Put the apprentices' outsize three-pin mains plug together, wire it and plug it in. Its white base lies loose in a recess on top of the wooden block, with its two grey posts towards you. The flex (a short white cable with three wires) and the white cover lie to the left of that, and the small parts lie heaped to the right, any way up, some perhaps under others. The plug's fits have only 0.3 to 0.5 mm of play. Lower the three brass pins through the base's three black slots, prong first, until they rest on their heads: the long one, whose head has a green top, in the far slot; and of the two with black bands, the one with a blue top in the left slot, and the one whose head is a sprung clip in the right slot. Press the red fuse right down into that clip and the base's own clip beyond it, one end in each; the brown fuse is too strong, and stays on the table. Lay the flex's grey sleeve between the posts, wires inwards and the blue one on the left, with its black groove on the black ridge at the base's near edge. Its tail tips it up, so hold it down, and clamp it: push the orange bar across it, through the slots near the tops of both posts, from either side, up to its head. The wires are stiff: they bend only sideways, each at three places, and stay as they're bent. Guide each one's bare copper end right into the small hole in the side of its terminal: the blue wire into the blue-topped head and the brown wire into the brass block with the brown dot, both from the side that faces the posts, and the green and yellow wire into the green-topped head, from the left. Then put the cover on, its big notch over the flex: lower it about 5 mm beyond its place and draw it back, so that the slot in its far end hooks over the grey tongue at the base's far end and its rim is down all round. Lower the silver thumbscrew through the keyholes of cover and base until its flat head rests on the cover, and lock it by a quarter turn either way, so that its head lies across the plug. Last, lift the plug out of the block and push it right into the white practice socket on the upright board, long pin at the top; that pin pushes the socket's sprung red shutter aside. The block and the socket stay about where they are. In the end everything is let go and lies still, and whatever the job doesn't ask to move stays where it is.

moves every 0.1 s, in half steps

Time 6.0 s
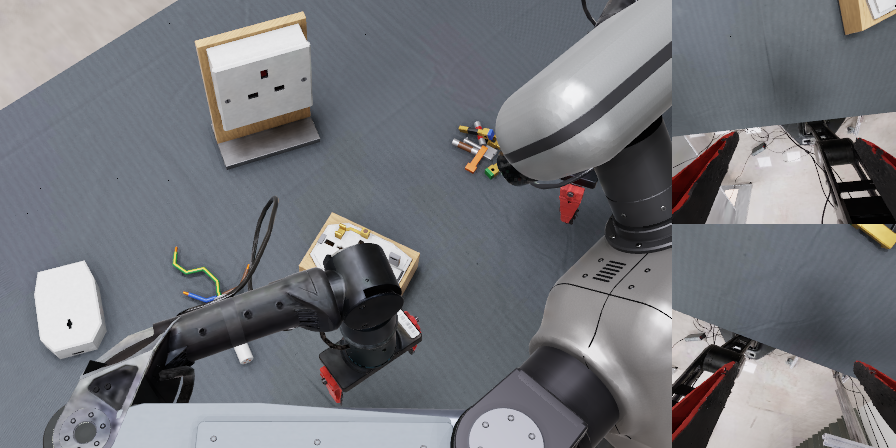C560 R581748401507599489541507591098 L512742334509600499582493557099

R494504503500502502500
R483512514503506506500
R469526527505514514500
R458536542508522517500
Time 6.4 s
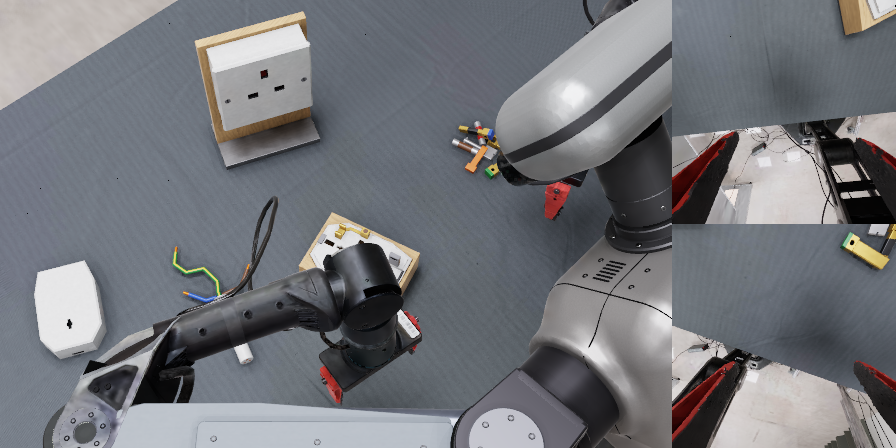C560 R576751405498600492545508589098 L512742334509600499582493557099

R458546558510528519500
R457552573514530521500
R468556586518532520500
R481556592520532518500
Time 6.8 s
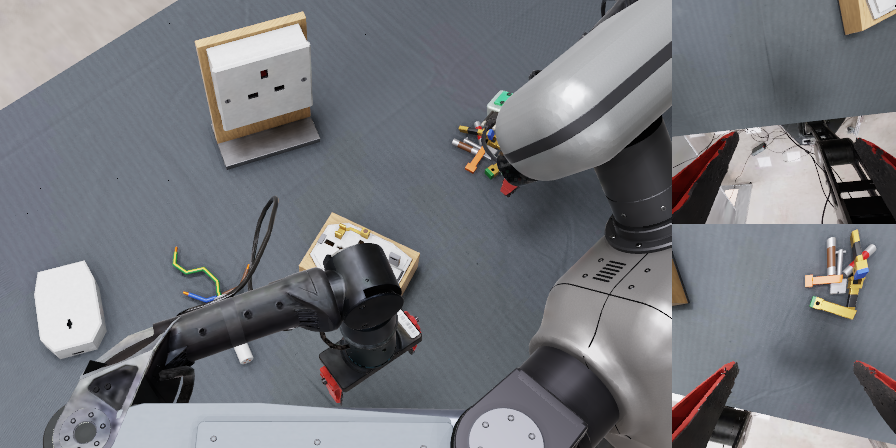C560 R565760420481598506560507580098 L512742334509600499582493557099

R495554595521530514500
R507550590521526512500
R514542579519522508500
R520532562515516505500
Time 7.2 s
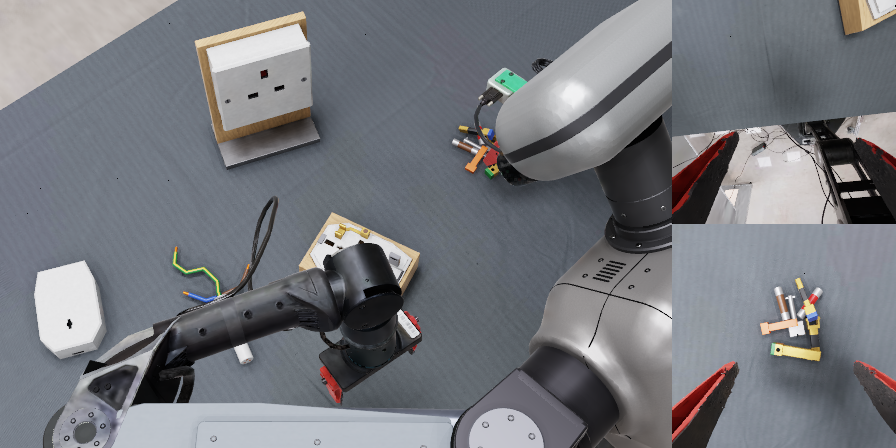C560 R564768437474594524571502570098 L512742334509600499582493557099

R516520539510510501500
R512510517504506500500
R507504505
R504502504
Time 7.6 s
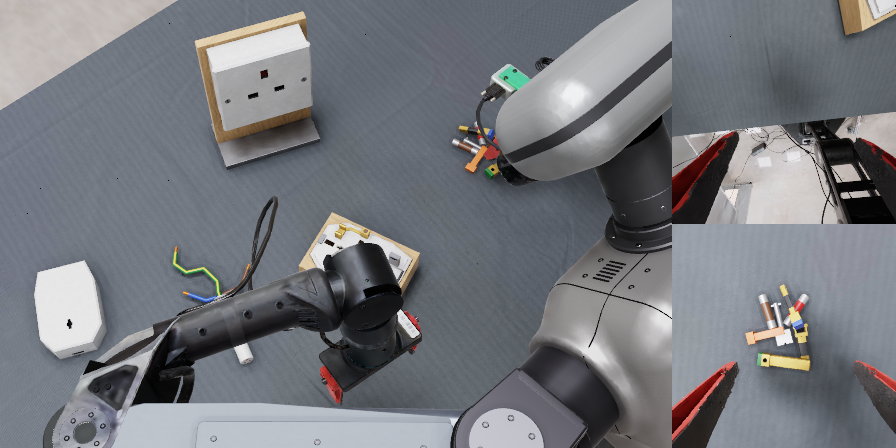C560 R565769440474593527573501568098 L512742334509600499582493557099

R504500504
R504500504
R504500502
hold
hold
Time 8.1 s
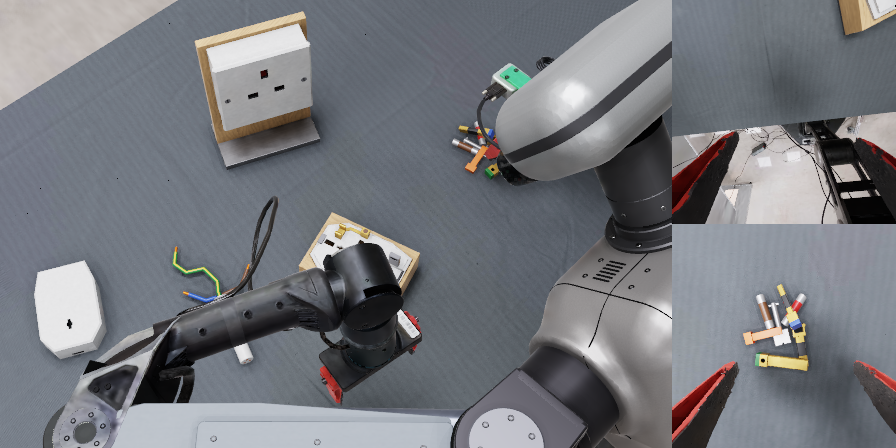C560 R566770440474593527574500568098 L512742334509600499582493557099

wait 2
R498502502500498498500
R493510511501492492500
R486518519500486482500
R475520527496482476500
R461516532494476477500
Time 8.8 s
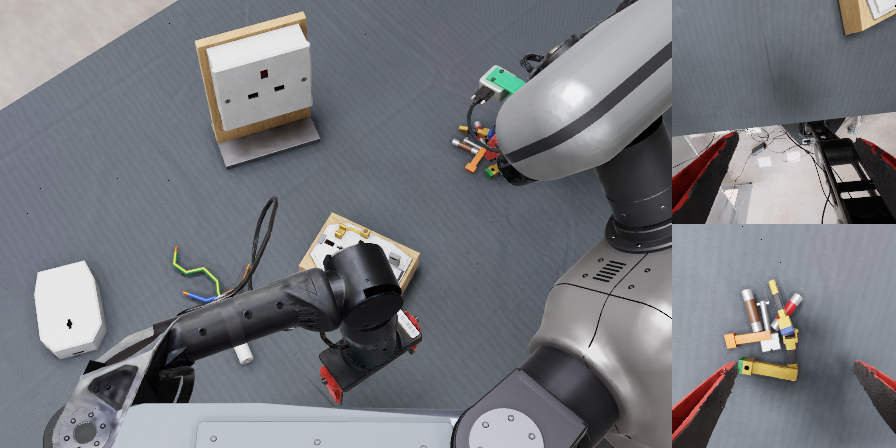C560 R565774445486596524566491575098 L512742334509600499582493557099

R451510533494474477500
R446504527490474477500
R442498522486474479500
R441490518486476485500
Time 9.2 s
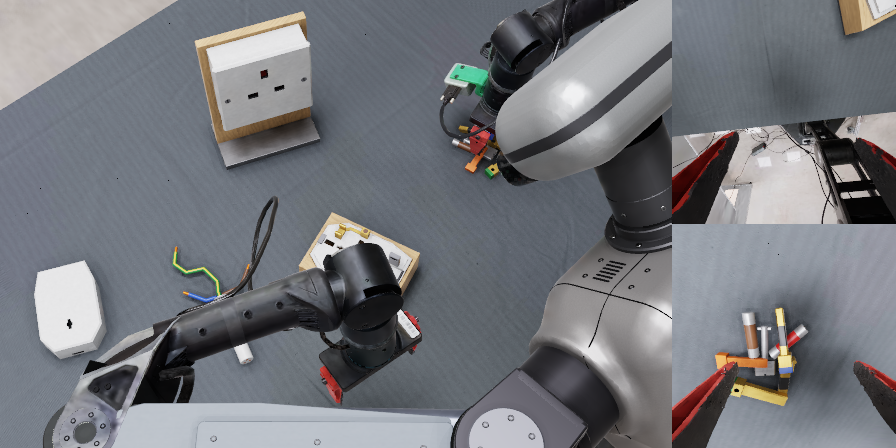C560 R559776450500599514549488586098 L512742334509600499582493557099

R445486511487480489500
R454486507487484493500
R464488504492490499500
R478490500
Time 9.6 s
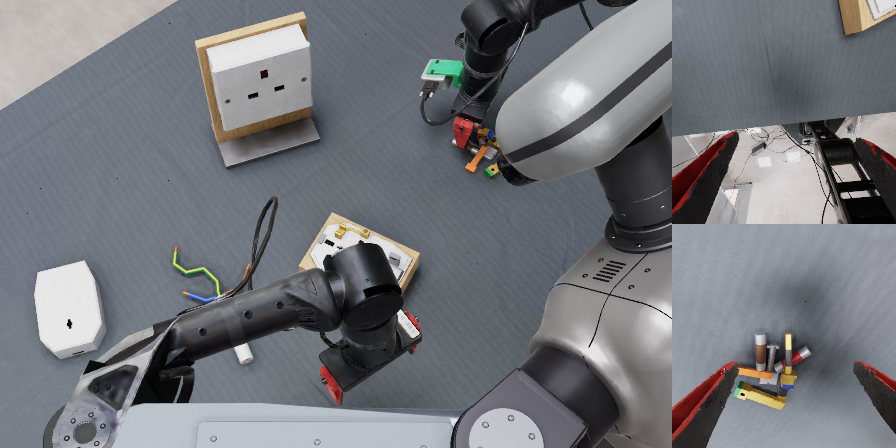C560 R553775452504600508541491591098 L512742334509600499582493557099

R488494497
R492496497
R492496497
R492496499
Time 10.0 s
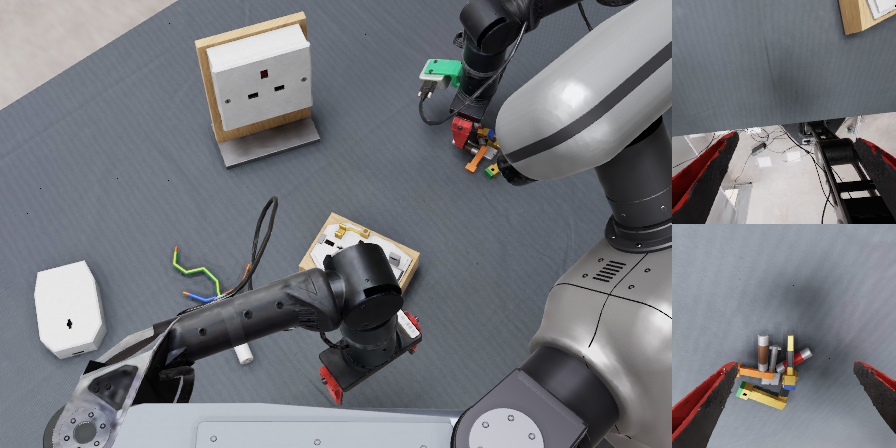C560 R552775452504600507540492591098 L512742334509600499582493557099

R494496499
hold
hold
hold
R500500500500500500460 L500500500500500500460
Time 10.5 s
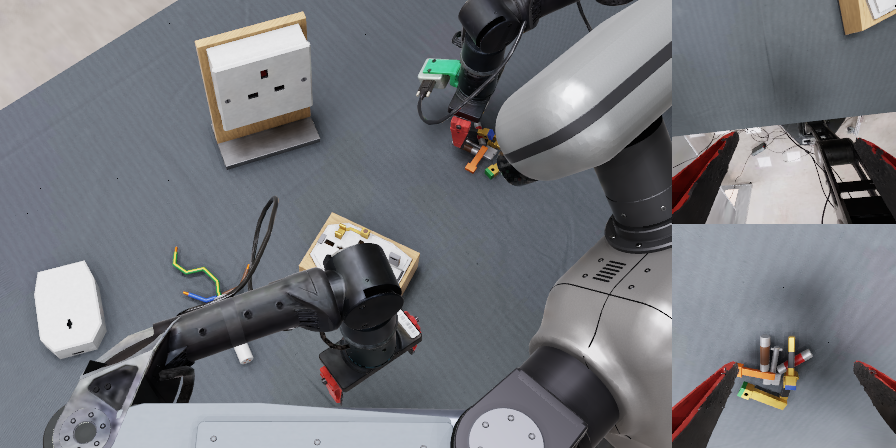C560 R552774452503600507540492591092 L512742334509600499582493557093

R500500500500500500460 L500500500500500500460
R500500500500500500460 L500500500500500500460
R500500500500500500460 L500500500500500500463
R500500500500500500460 L500500500500500500475
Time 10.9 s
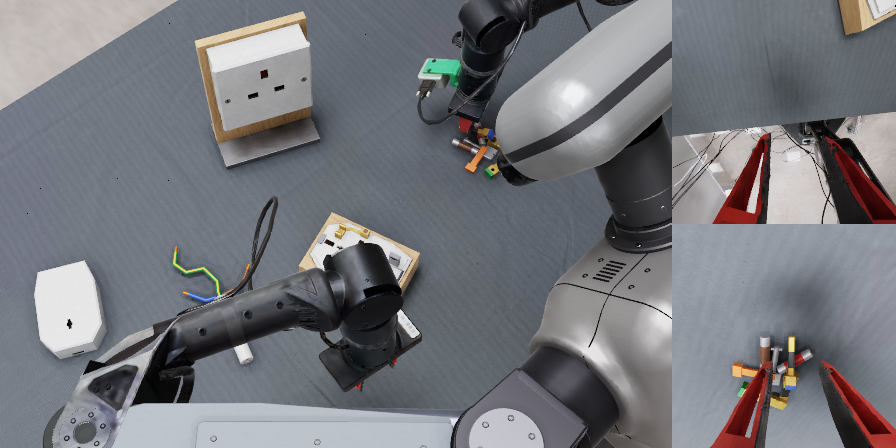C560 R552774452503600507540492591029 L512742334509600499582493557036

R500500500500500500473 L500500500500500500489
R500500500500500500489
hold
hold
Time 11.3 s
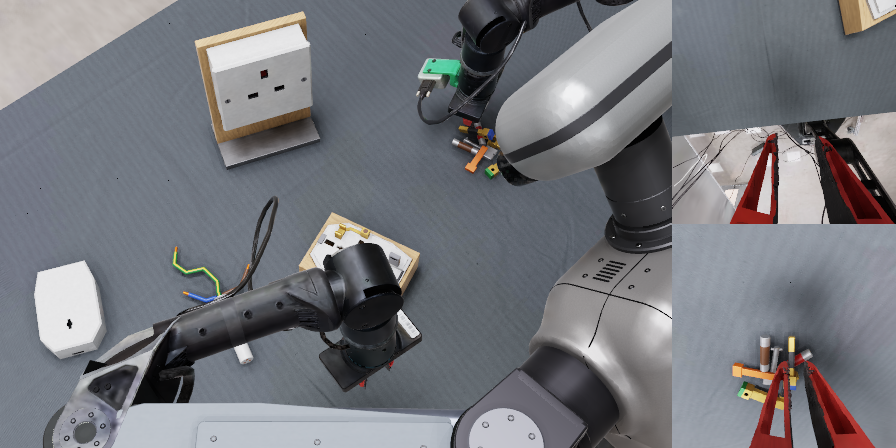C560 R552774452503600507540492591011 L512742334509600499582493557030

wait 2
R500502500
R500504500
R500506498
R500508498
R500508500
R502510500
R502510500
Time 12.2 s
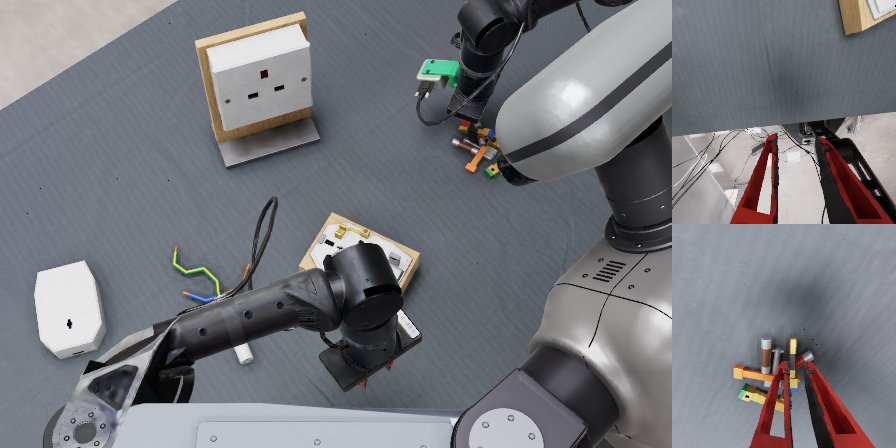C560 R551775452503600507540492591011 L512742334509600499582493557030

R502508498
R502508498
R502510500
R502512500
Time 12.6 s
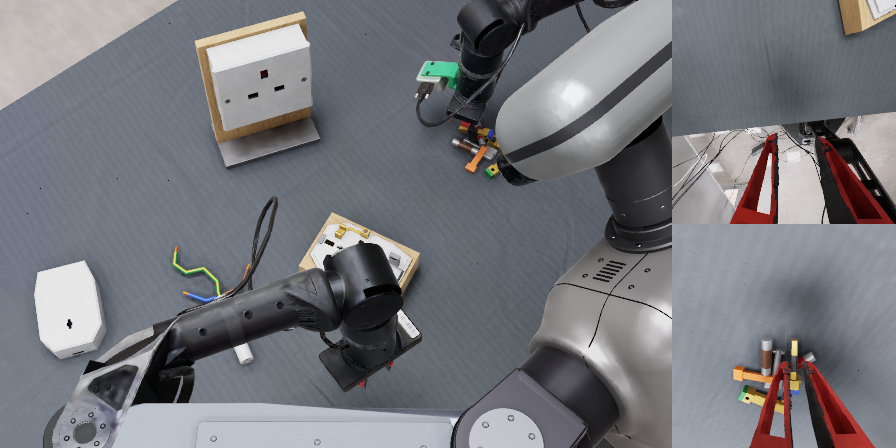C560 R551776452503600507540492591011 L512742334509600499582493557030

R502512500
R502510498
R502510498
R502508500
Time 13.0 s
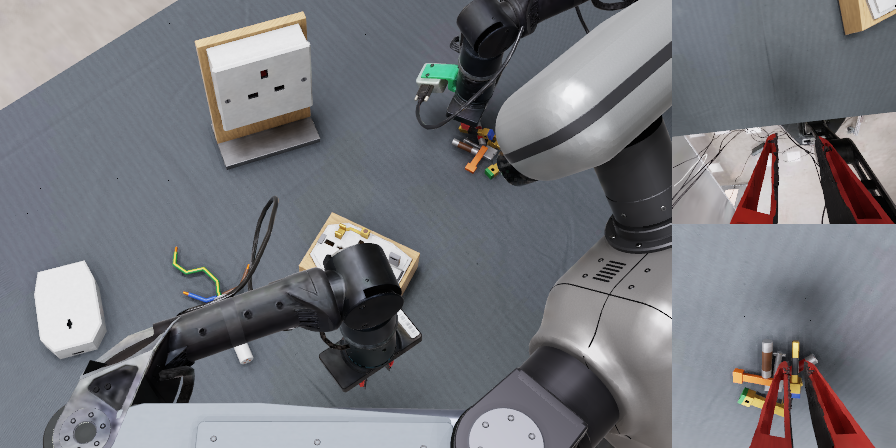C560 R551777451503600507540492591011 L512742334509600499582493557030

R504510500
R504510500
R504510500
R502510502
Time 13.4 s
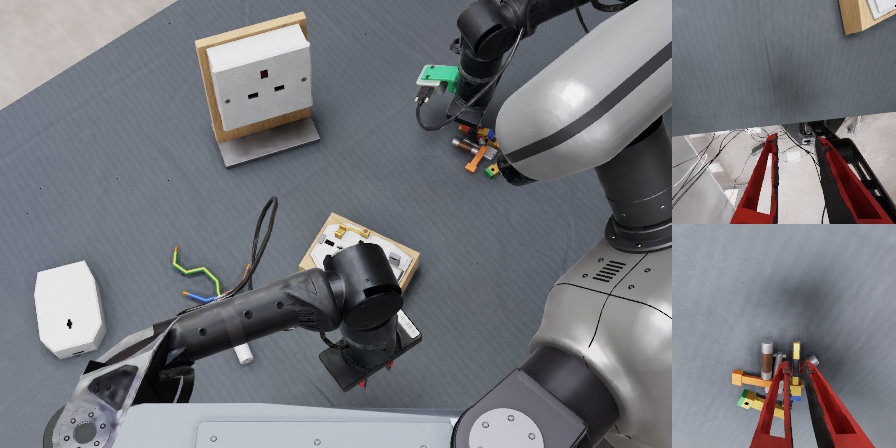C560 R551777451503600507540492591011 L512742334509600499582493557030

R502510502
R502508500
R502510500
R502510500
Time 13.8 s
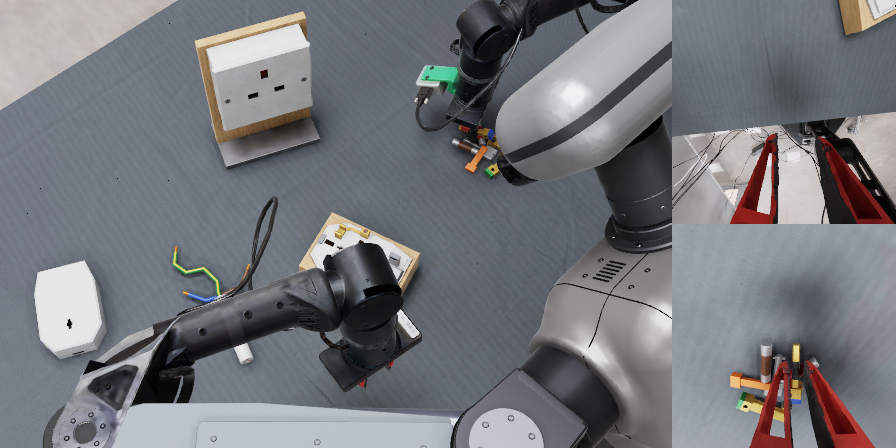C560 R551778452503600507540492591011 L512742334509600499582493557030

R504510500
R504510500
R502510500
R502510502
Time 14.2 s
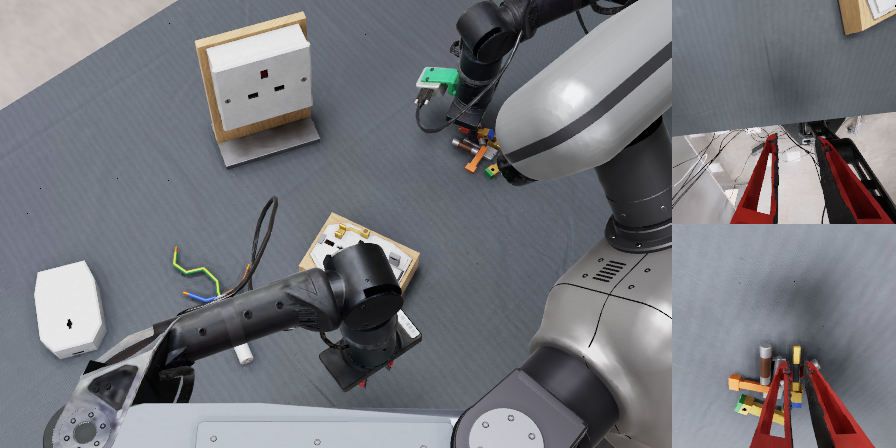C560 R551779452503600507540492591011 L512742334509600499582493557030

R502510500
R504510500
R504512500
R502510500
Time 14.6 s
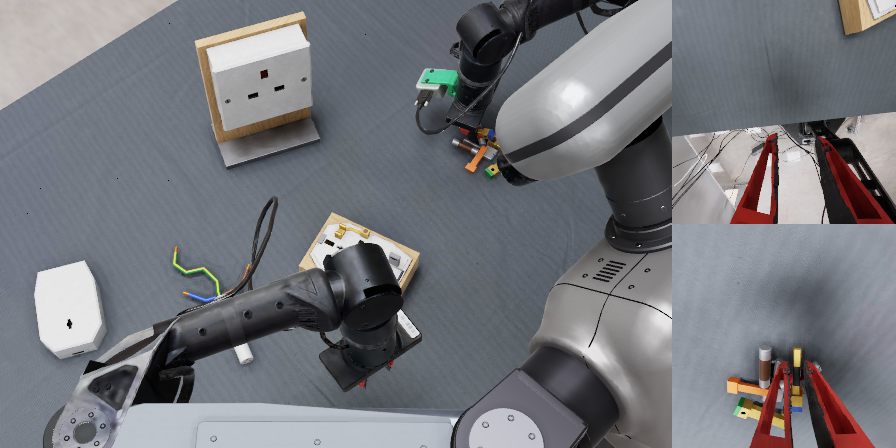C560 R551780452503600507540492591011 L512742334509600499582493557030

R502508500
R502506500
R502506500
R502506500
R502504500
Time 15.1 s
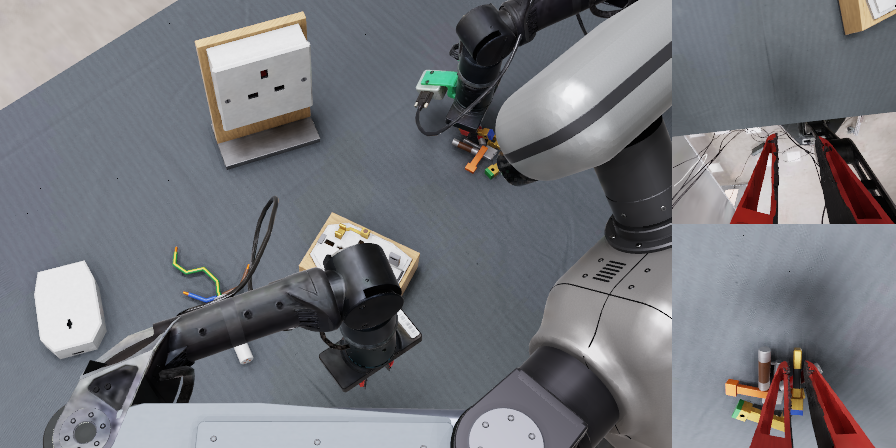C560 R551781452503600507540492591011 L512742334509600499582493557030

hold
hold
hold
R500500500502500500490
R500500500502500500490
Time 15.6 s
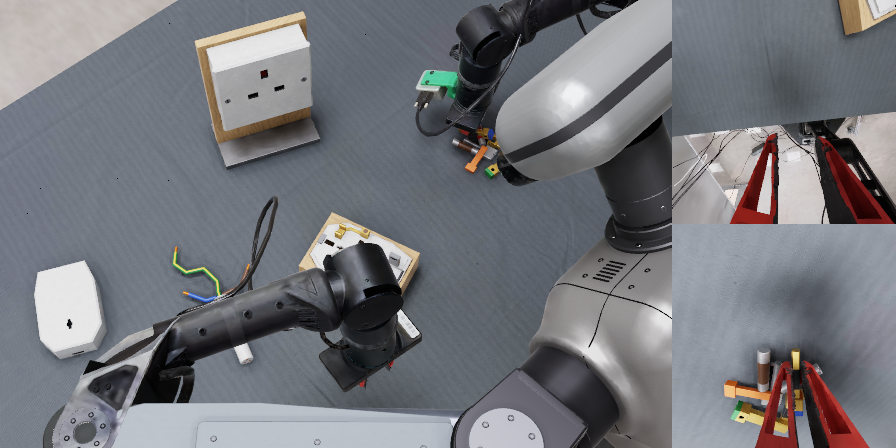C560 R551781452503600508540492591007 L512742334509600499582493557030

R500500498500498500494
R500500500500500500494
R502500500500500498494
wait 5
R502468502
R504436502498502500495
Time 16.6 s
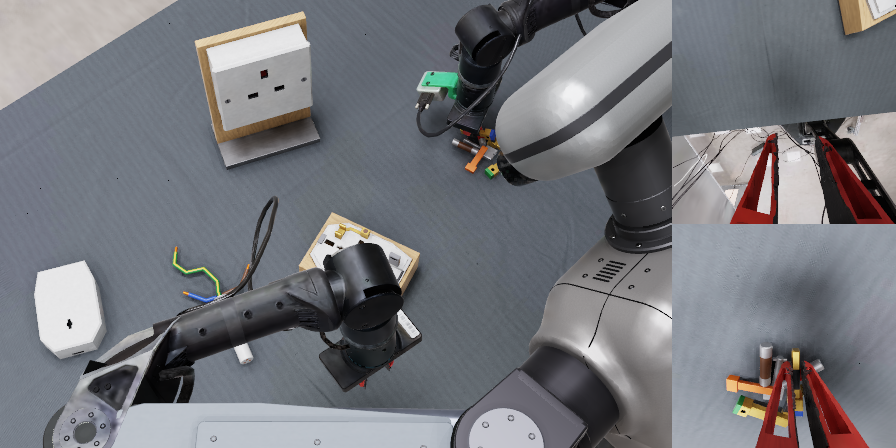C560 R552779450505600506540493592007 L512742334509600499582493557030

R496444504
R495468515504502504495
R499490508
R500496502
